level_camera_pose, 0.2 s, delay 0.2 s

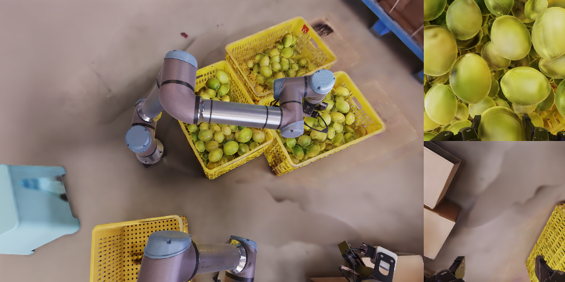R 438 729 -125, 39 87 29, -57 -2 82, 88. L 443 893 476, 26 94 20, -87 14 47, 55. Camera 1158, 0 95 32, 100 0 0
R610682219539587529443498582088 L611723369526594520413514547055

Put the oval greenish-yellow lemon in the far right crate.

L611729369526595519413514548020
